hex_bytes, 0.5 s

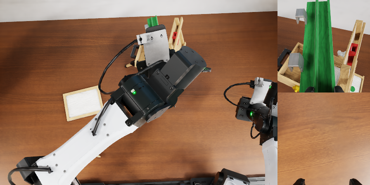R 355 723 243, 11 83 55, 98 0 -19, 34. L 54 521 318, 4 51 86, 96 -26 11, 16. Camera 896, 0 93 37, 100 0 0

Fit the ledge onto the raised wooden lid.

800800800800800800A39646A146F76157F7751FFF
